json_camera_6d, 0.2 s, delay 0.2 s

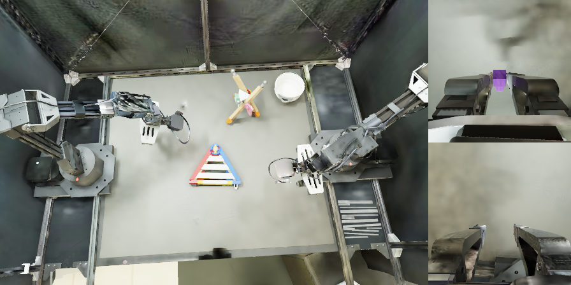R 274 115 909, -16 36 92, -14 -93 34, 33. L -239 -44 1024, -15 28 95, -2 96 -28, 15. Camera 1022, -1 -34 -94
{"right": {"position": [0.274, 0.115, 0.909], "rotation": [-0.977, 0.077, -0.200, -0.144, -0.928, 0.344], "gripper": 0.033}, "left": {"position": [-0.239, -0.044, 1.024], "rotation": [0.988, 0.067, 0.141, -0.024, 0.959, -0.283], "gripper": 0.015}}

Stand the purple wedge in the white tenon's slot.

{"right": {"position": [0.274, 0.115, 0.909], "rotation": [-0.977, 0.077, -0.201, -0.144, -0.928, 0.344], "gripper": 0.034}, "left": {"position": [-0.182, -0.039, 0.998], "rotation": [0.985, -0.026, -0.173, -0.021, 0.964, -0.265], "gripper": 0.000}}
